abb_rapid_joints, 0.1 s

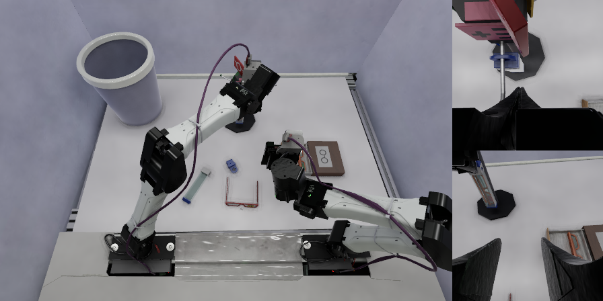R joints 60 66 31 21 61 16, 274 -118 194, 99 -3 -14, -3 -100 -3, 49. L joints -46 126 121 -44 -32 -30, 440 -31 195, 77 -2 -63, -4 -100 -2, 0. Camera -112 42 851, 49 0 -87, -1 -100 0
T_ROB_R: MoveAbsJ [60.0,66.3,30.5,20.5,60.7,16.0], vmax, fine, tool0;
T_ROB_R: g_MoveTo 49.2;
T_ROB_L: MoveAbsJ [-45.7,126.1,121.1,-44.1,-32.3,-29.8], vmax, fine, tool0;
T_ROB_L: g_MoveTo 0.0;

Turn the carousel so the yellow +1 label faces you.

T_ROB_R: g_MoveTo 50.1;
T_ROB_L: MoveAbsJ [-45.4,125.8,121.6,-43.4,-31.8,-29.7], vmax, fine, tool0;
